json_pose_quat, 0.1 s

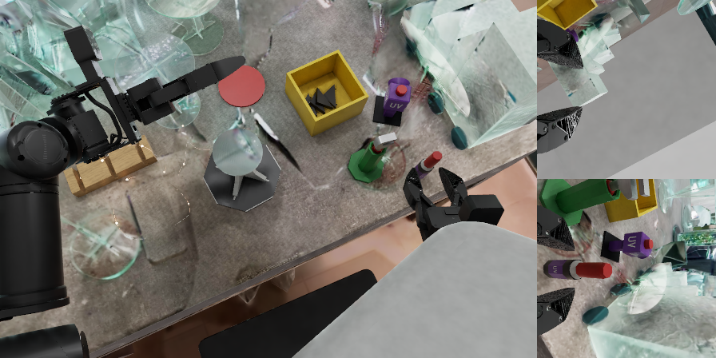R 293 -331 61, 81 -35 -46, -39 -92 2, 47. L 517 -38 292, 4 -100 8, -53 4 85, 48. Camera 171 56 836, 28 -12 -95, -38 -92 0
{"right": {"position": [0.293, -0.331, 0.061], "rotation": [0.111, 0.840, -0.164, 0.505], "gripper": 0.047}, "left": {"position": [0.517, -0.038, 0.292], "rotation": [0.702, 0.657, -0.172, 0.214], "gripper": 0.048}}

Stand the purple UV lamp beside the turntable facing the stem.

{"right": {"position": [0.272, -0.323, 0.083], "rotation": [0.110, 0.844, -0.174, 0.495], "gripper": 0.048}}
